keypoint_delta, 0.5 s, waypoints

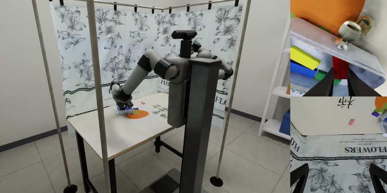R 229 269 1373, -39 83 39, -76 -5 -65, 89. L -183 588 1296, -8 99 11, -73 2 -68, 19. Camera 618, 0 34 94, 100 0 0

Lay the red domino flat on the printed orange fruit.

L574447489504499516489500493
